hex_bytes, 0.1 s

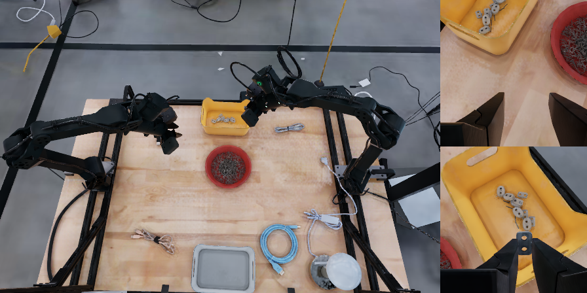R 99 856 556, -52 80 30, 54 4 84, 8. L -152 853 460, 55 79 27, 43 1 -90, 29. Camera 1015, 0 91 43, 100 0 0

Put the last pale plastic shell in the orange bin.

80782694D7D371E80DFFF7ED80C7ED7FD7F6802A57
